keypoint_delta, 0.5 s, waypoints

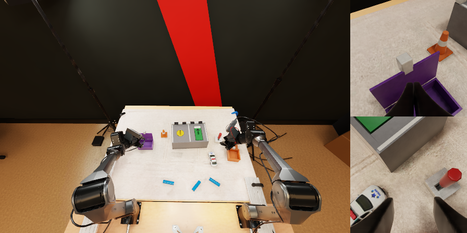R 279 764 425, -46 81 36, 63 1 77, 40. L -241 764 462, 43 57 70, 85 0 -53, 0. Camera 876, -2 77 63, 100 3 0

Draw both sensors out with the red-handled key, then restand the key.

R583530593455455429393454447 L500500500
